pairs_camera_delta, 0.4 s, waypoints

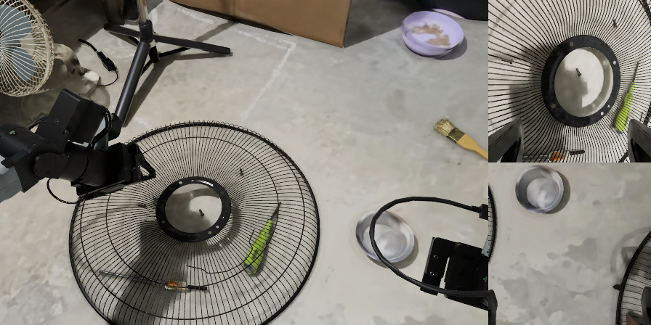R 298 151 602, 13 16 98, 95 26 -17, 98. L -200 29 825, 42 20 88, 89 -29 -36, 71. Camera 879, 0 -57 -82

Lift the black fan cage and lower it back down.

R: position x=+0 y=+0 z=+0 | L: position x=+108 y=+13 z=+75 rotation rx=-7.1 ry=+8.9 rz=-26.5 grip=-13
